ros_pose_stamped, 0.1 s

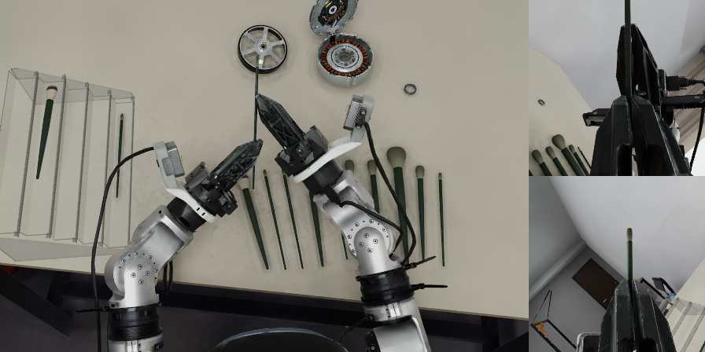R 403 -7 231, 69 58 43, 63 -19 -75, 3. L 362 7 193, 56 -76 33, -66 -17 73, 3. Camera 0 4 849, 44 -1 -90, -7 -100 -2
right_pose: {position: {x: 0.4032, y: -0.0070, z: 0.2307}, orientation: {x: -0.527, y: 0.075, z: -0.562, w: 0.633}}
right_gripper: {position: 0.0033}
left_pose: {position: {x: 0.3623, y: 0.0068, z: 0.1934}, orientation: {x: 0.580, y: -0.017, z: 0.500, w: 0.643}}
left_gripper: {position: 0.0032}

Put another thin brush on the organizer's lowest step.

right_gripper: {position: 0.0252}
left_pose: {position: {x: 0.3625, y: 0.0050, z: 0.1935}, orientation: {x: 0.582, y: -0.021, z: 0.499, w: 0.642}}
left_gripper: {position: 0.0000}
